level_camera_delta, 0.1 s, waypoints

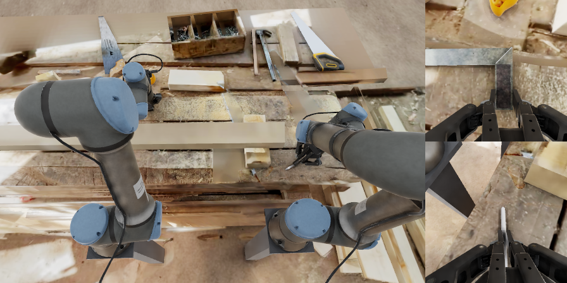R 365 973 433, -44 87 -24, -49 -1 87, 7. L -283 966 719, -5 97 25, 98 0 18, 27. Camera 989, 1 88 48, 100 -1 0

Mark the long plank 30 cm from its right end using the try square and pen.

R500478499499501500493 L500476500500501500482
